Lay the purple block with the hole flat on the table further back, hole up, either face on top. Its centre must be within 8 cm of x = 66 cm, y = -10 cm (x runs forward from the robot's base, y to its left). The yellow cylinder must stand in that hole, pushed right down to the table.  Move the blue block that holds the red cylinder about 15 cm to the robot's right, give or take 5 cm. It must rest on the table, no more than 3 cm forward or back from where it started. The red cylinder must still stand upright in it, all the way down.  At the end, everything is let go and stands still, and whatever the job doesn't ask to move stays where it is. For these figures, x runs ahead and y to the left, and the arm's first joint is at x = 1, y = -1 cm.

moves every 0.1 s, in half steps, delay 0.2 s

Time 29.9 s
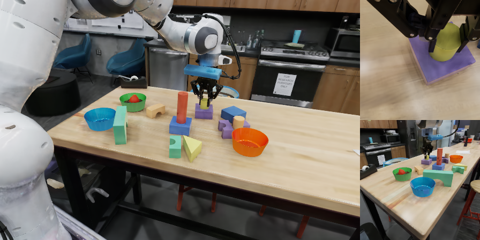C529 R529600462500600499412500547032e454498376

R501500503502500501539
R501500503502500501533
R499482502502500501540
R500464500502500501533
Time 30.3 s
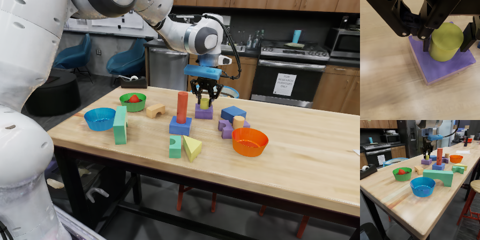C529 R529600463500600499412500547051e454498376

R496428494502500501523
R489398485499500502514
R459388449497500503506
R435388418
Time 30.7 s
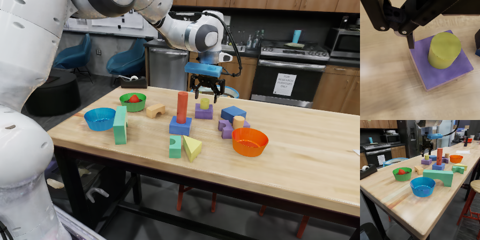C529 R530596464501600501412500547085e454497375

R407402382
R383418356
R372430345
R368438346
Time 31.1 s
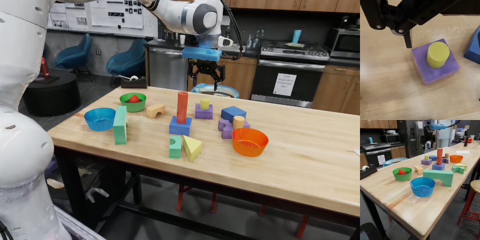C529 R526582458502600501412501547088e449489367

R382452364
R397466381
R422492411
R443514434
